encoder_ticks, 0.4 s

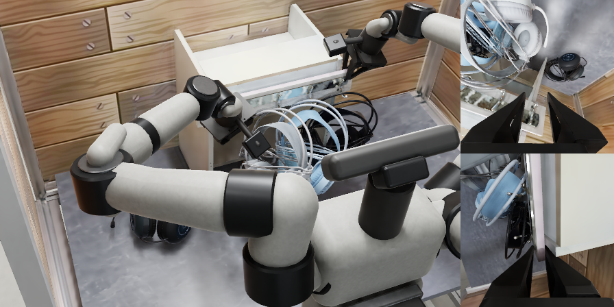R joints 38 136 61 -100 53 12 -62, 541 -269 374, 25 26 -93, 97 -5 24, 19. L joints -73 50 -70 -112 -30 -11 -63, 461 58 346, 33 -11 -94, -32 92 -22, 39. Camera -433 366 1235, 67 -23 -71, -33 -94 0
2476,3596,2746,909,2656,2187,1342,19,1214,2612,1257,777,1709,1923,1330,39

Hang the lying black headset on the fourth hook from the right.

2476,3596,2746,909,2656,2187,1342,9,1241,2649,1231,827,1601,1820,1387,40
